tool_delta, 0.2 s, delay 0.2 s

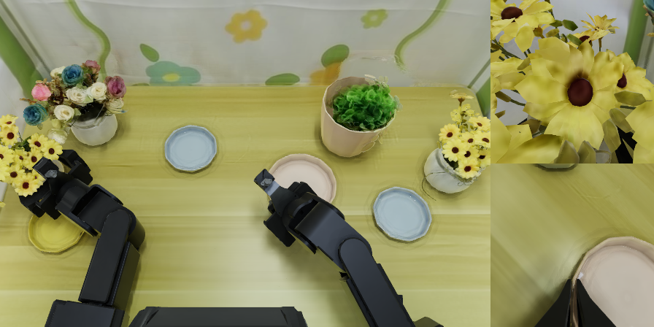R 58 740 307, -34 75 56, 69 -20 70, 5. L -398 691 356, -84 3 55, 55 1 84, 80. Camera 757, 0 88 47, 100 0 0

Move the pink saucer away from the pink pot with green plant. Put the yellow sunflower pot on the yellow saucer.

R525510478498505499495 L528490498498504498464
